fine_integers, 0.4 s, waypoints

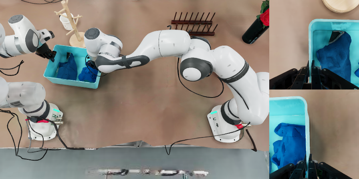R 267 225 82, 1 7 -100, -13 -99 -7, 5. L 338 531 85, -1 -8 -100, -12 -99 8, 5. Camera -282 10 1094, 39 0 -92, 1 -100 1
26747,22452,8174,-30663,1953,-12,545,33814,53095,8499,30533,-1891,-94,531

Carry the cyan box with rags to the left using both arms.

26917,22656,7776,-30649,2093,-91,31,33978,53319,8069,30625,-2028,-145,0
